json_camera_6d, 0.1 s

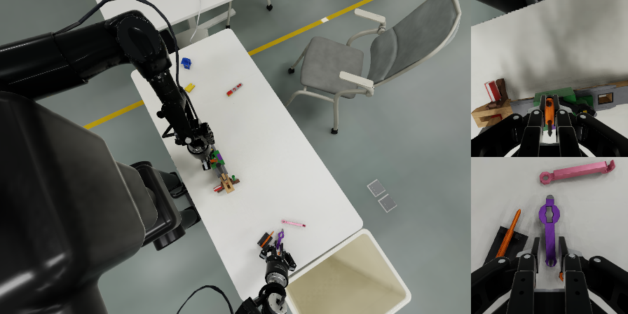R 173 359 762, 25 -27 93, 93 34 -15, 24. L -115 18 776, 7 38 92, -27 -88 38, 12. Camera 846, 0 -23 -97
{"right": {"position": [0.173, 0.359, 0.762], "rotation": [0.273, -0.901, -0.337, 0.930, 0.336, -0.147], "gripper": 0.024}, "left": {"position": [-0.115, 0.018, 0.776], "rotation": [-0.961, 0.272, -0.037, -0.265, -0.884, 0.385], "gripper": 0.012}}

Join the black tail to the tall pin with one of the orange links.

{"right": {"position": [0.176, 0.360, 0.765], "rotation": [0.275, -0.899, -0.340, 0.929, 0.340, -0.148], "gripper": 0.024}, "left": {"position": [-0.115, 0.019, 0.776], "rotation": [-0.961, 0.273, -0.037, -0.266, -0.884, 0.384], "gripper": 0.000}}
